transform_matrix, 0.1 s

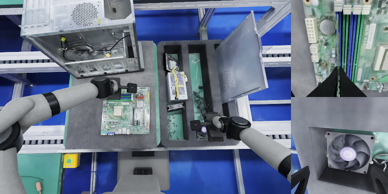R 270 -341 11, -24 0 -97, 97 2 -24, 88. L 454 113 39, 0 0 -100, -100 1 0, 2. Base. Camera 260 -40 770, 23 1 -97, -1 -100 -1
right matrix: -0.017 0.972 -0.236 0.270 1.000 0.017 -0.003 -0.341 0.001 -0.236 -0.972 0.011; gripper: 0.088
left matrix: -0.009 -1.000 0.003 0.454 -1.000 0.009 0.000 0.113 0.000 -0.003 -1.000 0.039; gripper: 0.002
base: 0.000 0.000 0.000

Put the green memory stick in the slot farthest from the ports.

right gripper: 0.089
left matrix: -0.007 -1.000 0.004 0.455 -1.000 0.007 0.001 0.112 -0.001 -0.004 -1.000 0.035; gripper: 0.000
